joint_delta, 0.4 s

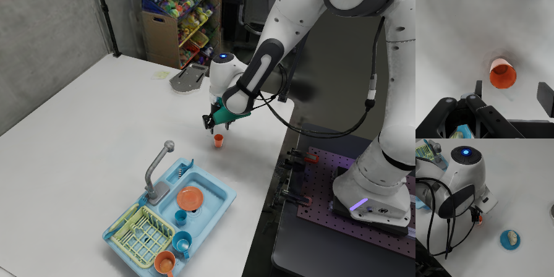R joints -27 34 11 -127 -19 159 48, 521 -130 110, 0 0 -100, 73 68 0, 66. Camera 299 539 884, 24 -60 -76, -93 -38 0

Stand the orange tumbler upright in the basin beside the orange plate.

R490516505515500496479499
